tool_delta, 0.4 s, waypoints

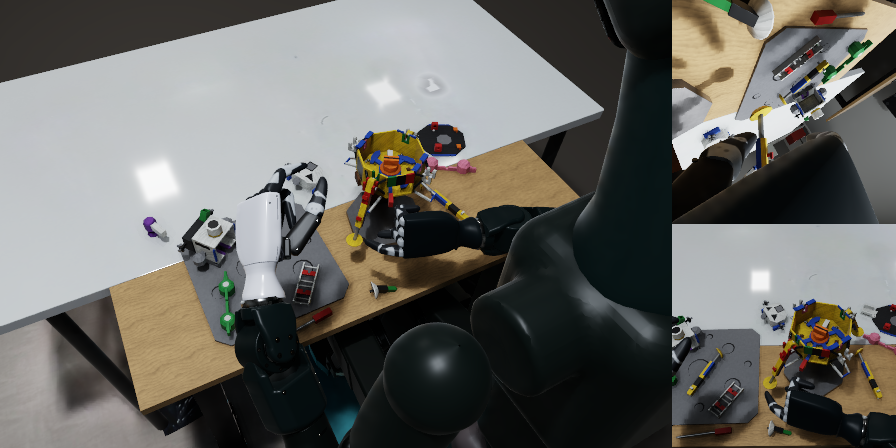R 69 779 598, -85 46 26, -49 -50 -71, 45, tips -28 47 215, -21 107 209, -28 67 143, -46 80 131, -69 89 130. L -30 543 530, 58 -30 75, -79 -42 44, 23, tips 8 71 218, 2 115 213, 16 73 153, 34 84 140, 58 94 142. Camera 901, 0 78 63, 100 0 0

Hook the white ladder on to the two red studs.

R522526526522518548507i500499500 L500500499500500500506t500500500i500499500
